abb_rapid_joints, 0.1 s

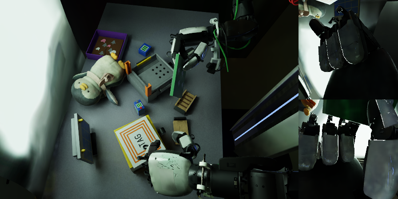R joints -39 -77 30 67 95 -57, 368 13 193, 49 84 24, -87 46 17, 8, tips 42 89 65, 45 56 70, 24 75 5, 38 73 -10, 51 70 -25. L joints 52 -28 50 -36 -22 27, 418 246 184, 20 -93 -30, 93 28 -23, 33, tips 35 -98 75, 37 -40 78, 22 -73 12, 37 -72 -1, 51 -71 -14. Camera 461 380 678, 1 -46 -89, -100 -2 0
T_ROB_R: MoveAbsJ [-38.9,-76.5,29.5,67.1,94.7,-57.1], vmax, fine, tool0;
T_ROB_R: g_MoveTo 8.3;
T_ROB_R: Set_thumb [41.7,89.4,65.5];
T_ROB_R: Set_index [44.7,55.6,70.0];
T_ROB_R: Set_middle [24.1,75.0,4.9];
T_ROB_R: Set_ring [38.1,72.6,-9.8];
T_ROB_R: Set_little [50.8,69.5,-25.2];
T_ROB_L: MoveAbsJ [52.4,-27.6,49.9,-36.2,-22.1,26.6], vmax, fine, tool0;
T_ROB_L: g_MoveTo 32.8;
T_ROB_L: Set_thumb [34.5,-98.2,75.3];
T_ROB_L: Set_index [36.8,-39.8,77.8];
T_ROB_L: Set_middle [21.9,-72.9,12.2];
T_ROB_L: Set_ring [37.0,-72.0,-0.6];
T_ROB_L: Set_little [51.4,-70.6,-13.7];

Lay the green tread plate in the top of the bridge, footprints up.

T_ROB_R: MoveAbsJ [-37.4,-74.8,28.7,75.6,92.8,-51.3], vmax, fine, tool0;
T_ROB_R: g_MoveTo 0.0;
T_ROB_R: Set_thumb [41.7,89.5,65.5];
T_ROB_R: Set_index [44.8,55.6,70.0];
T_ROB_L: MoveAbsJ [56.2,-27.7,49.8,-30.1,-30.6,28.0], vmax, fine, tool0;
T_ROB_L: g_MoveTo 40.4;
T_ROB_L: Set_thumb [34.5,-97.9,75.2];
T_ROB_L: Set_index [36.8,-39.6,77.9];
